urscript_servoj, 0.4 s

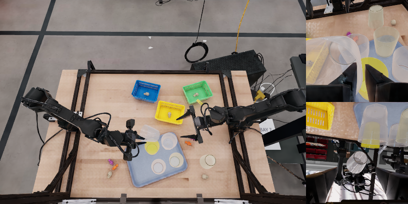R joints 8 61 19 23 -1 -6, -50 -122 166, -15 94 -31, -98 -19 -11, 79. L joints -25 84 48 4 -24 -4, -114 53 172, 4 -87 -49, -99 4 -16, 5. Camera -302 16 1030, 41 0 -91, 0 -100 1
servoj([0.1361, 1.0585, 0.3378, 0.3994, -0.0252, -0.1061]) # right
rq_move(2) # right
servoj([-0.4281, 1.4692, 0.8371, 0.0704, -0.4108, -0.0698]) # left
rq_move(240) # left

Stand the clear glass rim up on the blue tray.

servoj([0.1625, 0.9858, 0.4575, 0.0230, -0.0524, -0.1634]) # right
rq_move(0) # right
servoj([-0.4635, 1.4970, 1.0381, -0.3365, -0.3543, -0.0810]) # left
rq_move(255) # left
